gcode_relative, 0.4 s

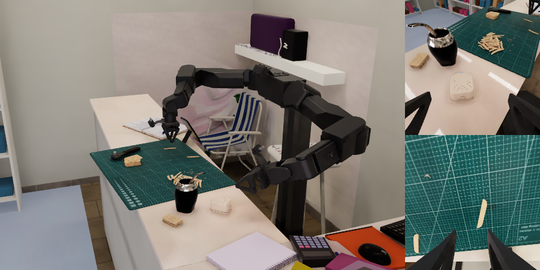R 482 -148 60, 1 0 -100, -1 -100 0, 39. L 397 493 126, 58 -69 -43, -77 -64 0, 99. Camera 982 1689 772, -32 -88 -34, -94 34 0

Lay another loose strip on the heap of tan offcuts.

T1 G91 G1 X-1.1 Y-4.3 Z-1.2 A-0.1 B-0.2 C-0.3 S41.0
T2 G91 G1 X0.0 Y0.0 Z0.0 A0.0 B0.0 C0.0 S100.0
